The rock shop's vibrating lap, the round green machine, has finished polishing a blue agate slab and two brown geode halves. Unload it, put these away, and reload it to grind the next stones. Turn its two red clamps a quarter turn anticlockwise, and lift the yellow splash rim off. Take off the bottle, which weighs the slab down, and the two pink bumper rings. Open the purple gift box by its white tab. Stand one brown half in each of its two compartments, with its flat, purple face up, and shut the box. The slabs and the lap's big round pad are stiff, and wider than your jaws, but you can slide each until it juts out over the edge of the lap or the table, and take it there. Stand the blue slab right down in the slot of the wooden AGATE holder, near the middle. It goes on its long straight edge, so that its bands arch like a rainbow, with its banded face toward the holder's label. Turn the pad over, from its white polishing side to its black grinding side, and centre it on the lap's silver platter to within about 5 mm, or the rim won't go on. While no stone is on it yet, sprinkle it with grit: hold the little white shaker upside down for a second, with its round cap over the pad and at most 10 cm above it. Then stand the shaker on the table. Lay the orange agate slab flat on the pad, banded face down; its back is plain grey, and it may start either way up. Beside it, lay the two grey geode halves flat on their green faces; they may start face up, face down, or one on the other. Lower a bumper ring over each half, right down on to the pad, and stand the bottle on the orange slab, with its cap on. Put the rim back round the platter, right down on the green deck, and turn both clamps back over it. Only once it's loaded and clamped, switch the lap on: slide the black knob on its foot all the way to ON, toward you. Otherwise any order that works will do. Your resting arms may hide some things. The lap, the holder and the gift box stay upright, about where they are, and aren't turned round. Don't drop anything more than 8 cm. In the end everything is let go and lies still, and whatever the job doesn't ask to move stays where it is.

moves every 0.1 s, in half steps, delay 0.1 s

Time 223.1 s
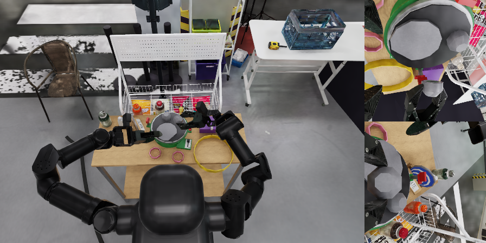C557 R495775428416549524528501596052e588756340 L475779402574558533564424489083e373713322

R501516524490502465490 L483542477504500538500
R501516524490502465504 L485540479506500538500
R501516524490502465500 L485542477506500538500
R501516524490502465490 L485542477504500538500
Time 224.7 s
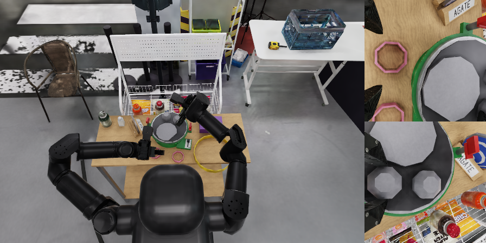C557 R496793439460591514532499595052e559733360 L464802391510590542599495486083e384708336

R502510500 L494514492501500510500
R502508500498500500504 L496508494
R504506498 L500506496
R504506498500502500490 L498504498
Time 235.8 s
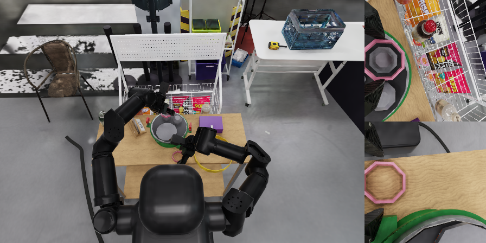C557 R497818389458591505513500599084e589745346 L480782447513590541595500468067e431703358

L498540498
L500532498
L500526498
L498516498
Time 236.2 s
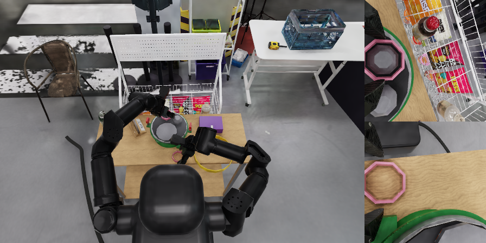C557 R497818389458591505513500599084e589745346 L480789447515590541595500467067e429706358

L498514500
L498514502
L498516500
L498514500e498522502
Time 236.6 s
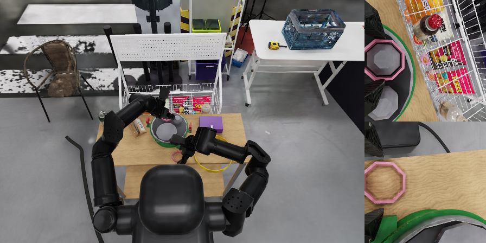C557 R497818389458591505513500599084e589745346 L480792447514590541595500467067e429707358

L500516500e496522502
L500514498
L498506500
L498504500
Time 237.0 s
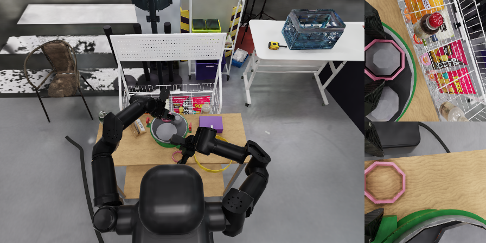C557 R497818389458591505513500599084e589745346 L480794447515590541594500467067e428710359

L498504498
L496506498
L498506498
L498504500
L498504500
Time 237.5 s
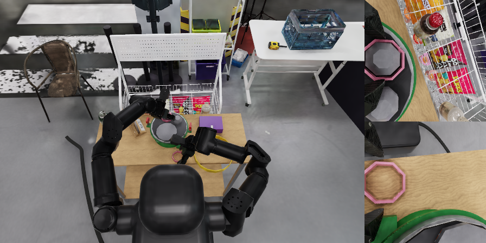C557 R497818389458591505513500599084e589745346 L480794447515590541595500467067e428710359

L498504498
L496504498
L498504498
R500500500502500500478 L498504498498500502525
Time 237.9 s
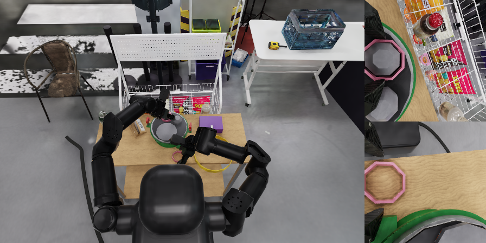C557 R497818389458591505513500599084e589745346 L480794447515590542595500467067e428710359

R500500500502500500478 L498504498498500502525
R500500496500500500482 L495472488500500500520
R502498498500500500492 L493442478500500498509
R502500498500500500495 L471438482506500498500
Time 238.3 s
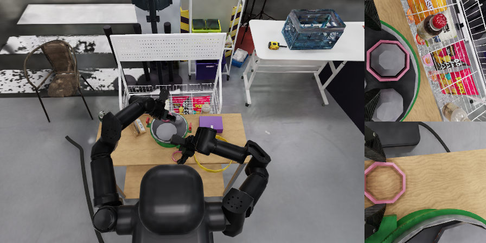C557 R497818389458591506514500599067e589745346 L479792445514591540595500468091e426709358

R502500500500500500495 L455452481508500498500
R500500500500500500495 L449464483506500498500
R500500500500500500505 L449474489508500498500
L438484496512498499500
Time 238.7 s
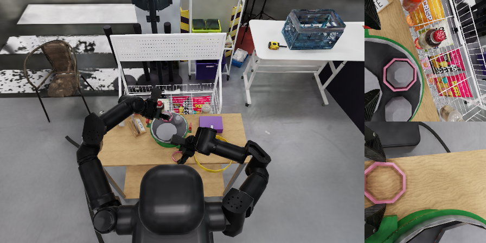C557 R497818389458591506514500599067e589745345 L469784441515588544595500469093e412704353

L432492496510498497500
L462492496506500498500
R500480500 L462490498506498498500
R500462500e504474508 L446490497510498499500
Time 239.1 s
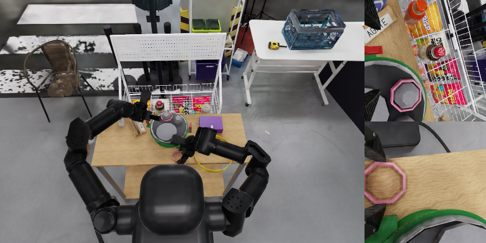C557 R497817388458591506514500599067e589744346 L457783440515585550595501470093e399705347

R498450502e503468510 L426490500512496497500
R502468506 L460492496506500498500
R500460506 L460494496506498498500
R500444506 L446494499510498499500
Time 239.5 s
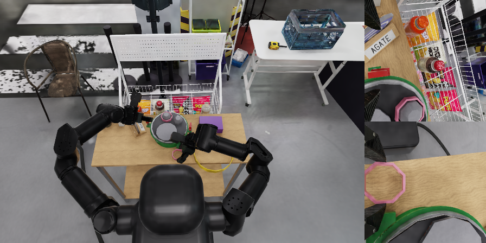C557 R497810388458591505514500599067e589740347 L446782439515582555596501472093e390706341

R497430512502502500500 L426496498510496497500
R496456508 L460498496
R495454514502502502500 L456498498506498498500
R497442520500504500500e493456516 L444498499510498499500
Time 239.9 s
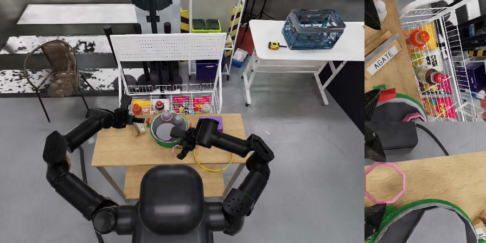C557 R497799390458591506515500599067e589735349 L434782439516578560596501474093e382708333

R496426532502508500500e489444519 L424502498510496499500
R500452528502506500500 L460504496
R500468540502506500500 L458506498504498498500
R499470556500506500500 L444504499508498496500
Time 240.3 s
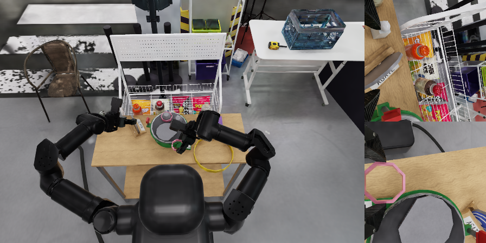C557 R497789394458591508518500598067e587727352 L423782438516574565597501475093e376711326

R498464568500508500500 L422510496510494497500
R501478544500506500500e485460509 L456508496506498498500
R499490546500506500500e483466509 L460510496504498498500
R504494568500508498500 L446508499508498498500
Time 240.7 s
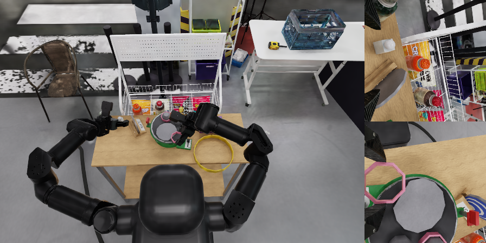C557 R496783404458590509522500598067e583721354 L411784438516570569597501477093e371714319

R502494576500508498500 L424514496508494498500
R501496550 L452510497506496498500
R501500550500506500500 L452508499506498498500
R498500566 L440510499508498498500
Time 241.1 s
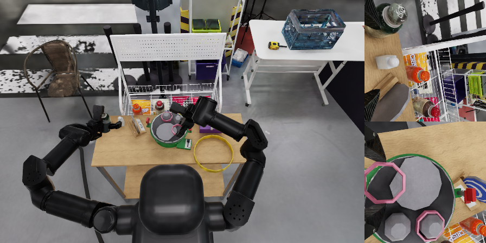C557 R496782416459591511526500597067e578718357 L400786437516566574598501479093e368716312

R500500572500506500500 L424516496508494498500
R503500552500508500500 L448512497506496498500
R504500542500506500500 L458508500504496498500
R502498540 L462506500504498498500
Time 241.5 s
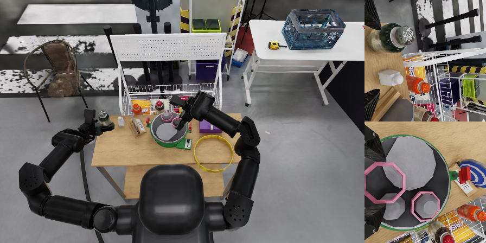C557 R496783428459590512529500596067e571716359 L390788436515561577598500481093e366719307

R502498538500504500500 L458508500504498500500
R502500532 L464506500
R501500526 L472504500502498500500
R501500520500504500500 L476502501504496500500
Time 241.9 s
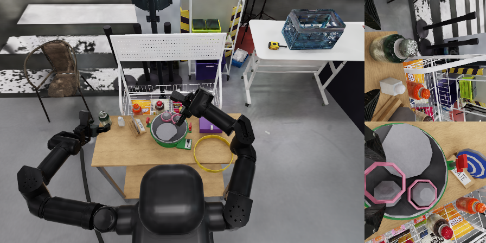C557 R496783434459590513530500595067e566716360 L383789436515559579598500481093e366720305

R501498518 L480504499
R501498518 L482504501
R501498518 L480502501502500500500
R501498518 L478502501
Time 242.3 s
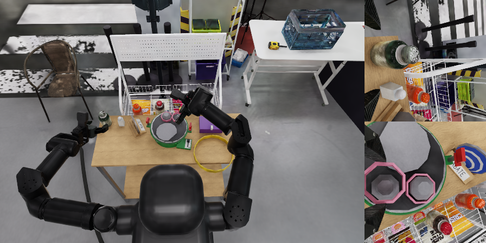C557 R496782438459590513531500595067e563716361 L380790435515558580598500482093e365720304

R501498512 L484504501
R500500506 L492500502
L496500502
L496500502
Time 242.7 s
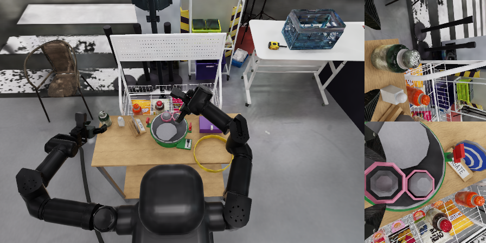C557 R496782439459590513532500595067e561715361 L378790435515558580598500482093e365721304

L496500502
L496500502
hold
hold
hold
